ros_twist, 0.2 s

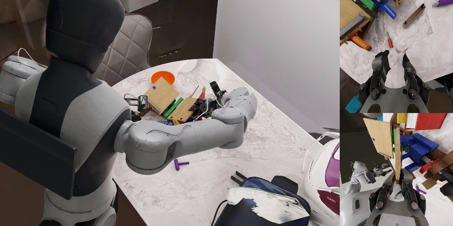R 493 -129 138, -8 85 -52, 4 -52 -85, 7. L 338 46 96, 39 -36 -85, -83 -54 -16, 33. Camera -613 -669 1398, 60 35 -72, 50 -87 0

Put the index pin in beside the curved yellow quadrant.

right_twist: {linear: {x: 0.000, y: 0.000, z: 0.000}, angular: {x: 0.00, y: 0.00, z: 0.00}}
right_gripper: {position: 0.000}
left_twist: {linear: {x: 0.058, y: 0.024, z: -0.084}, angular: {x: -0.20, y: 0.31, z: 0.61}}
left_gripper: {position: 0.032}
